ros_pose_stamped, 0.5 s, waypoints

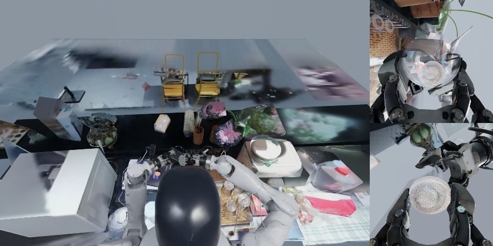R 469 9 358, 29 95 -14, -79 32 52, 60. L 489 47 364, 59 -78 -19, 3 -22 98, 67. Camera -45 -8 1196, 68 -1 -73, -3 -100 -1
right_pose: {position: {x: 0.4685, y: 0.0088, z: 0.3583}, orientation: {x: -0.267, y: 0.705, z: 0.521, w: 0.400}}
right_gripper: {position: 0.0596}
left_pose: {position: {x: 0.4894, y: 0.0469, z: 0.3637}, orientation: {x: 0.744, y: 0.208, z: 0.234, w: 0.590}}
left_gripper: {position: 0.0670}

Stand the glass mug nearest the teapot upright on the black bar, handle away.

right_pose: {position: {x: 0.4592, y: -0.0246, z: 0.3640}, orientation: {x: -0.266, y: 0.707, z: 0.520, w: 0.398}}
right_gripper: {position: 0.0833}
left_pose: {position: {x: 0.5004, y: 0.0737, z: 0.3566}, orientation: {x: 0.771, y: 0.206, z: 0.266, w: 0.541}}
left_gripper: {position: 0.0263}
